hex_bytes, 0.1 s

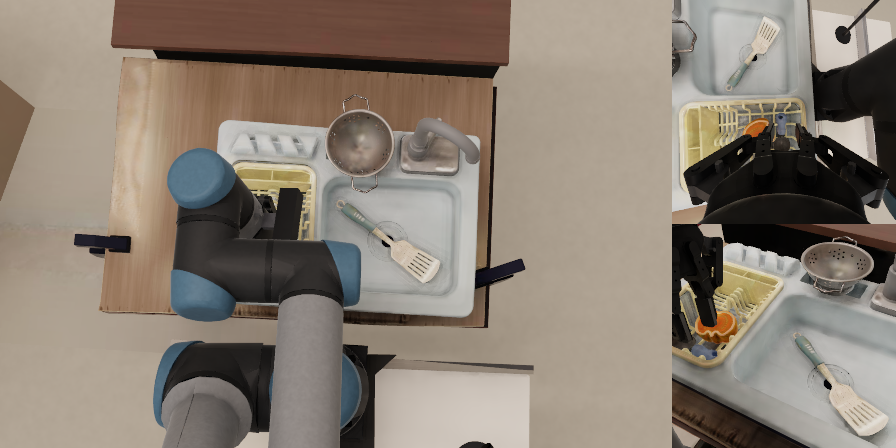R -81 1434 167, 26 94 -23, -12 -21 -97, 34. Camera 1539, 1 99 15, 100 -1 0

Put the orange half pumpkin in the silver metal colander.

8058017EC80D7FE803426
